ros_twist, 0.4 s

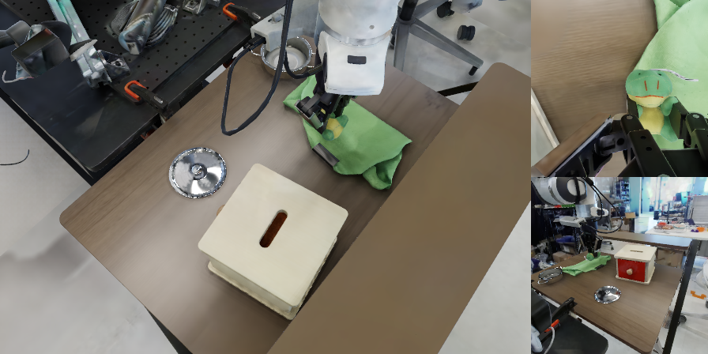R 602 29 82, -2 0 -100, 9 100 -1, 33. Camera 785 -318 629, -30 33 -89, 73 68 0

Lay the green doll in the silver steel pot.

twist: {linear: {x: -0.222, y: 0.135, z: -0.001}, angular: {x: 0.00, y: 0.00, z: 0.38}}
gripper: {position: 0.000}
